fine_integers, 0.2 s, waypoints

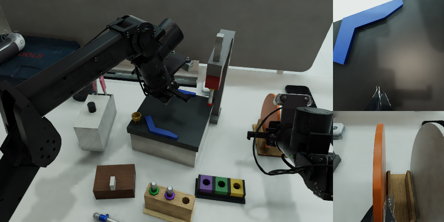R 464 -253 118, 86 9 -50, 10 -99 0, 6. L 479 34 143, 32 -17 -93, -47 -88 -1, 0. Camera -26 -71 606, 70 15 -70, 20 -98 0
46412,-25335,11751,-26699,-1333,-15473,576,47868,3373,14308,29176,-7335,5514,0

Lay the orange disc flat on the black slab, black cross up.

46394,-25332,12561,-26708,-1334,-15460,0,47873,3366,14283,29178,-7338,5511,0
